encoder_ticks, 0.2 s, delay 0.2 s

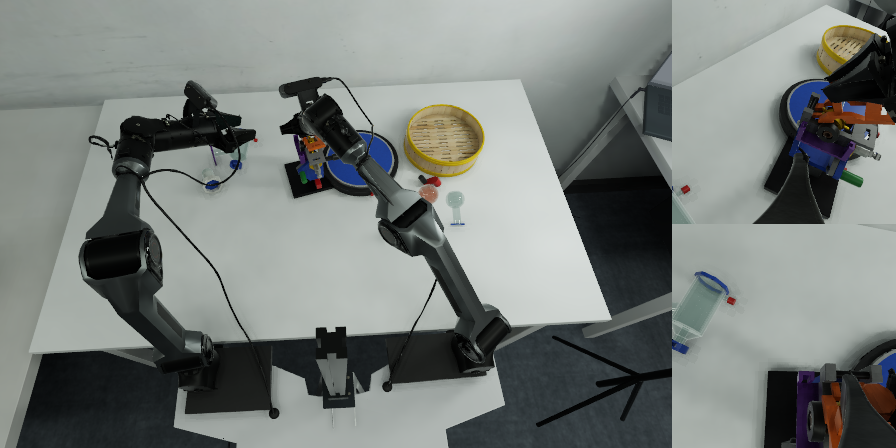R joints 37 142 -155 -15 71 23, 510 37 201, 61 17 -77, 27 -96 0, 18. L joints 8 102 -86 -66 64 81, 452 176 266, 47 -75 -47, -80 -58 13, 54. Camera -144 -4 924, 46 -1 -89, -6 -100 -1
2467,3659,282,1876,2855,2312,18,2144,3203,1066,1301,2771,2969,54

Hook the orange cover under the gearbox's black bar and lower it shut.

2469,3635,314,1879,2845,2313,3,2144,3203,1066,1301,2771,2969,55
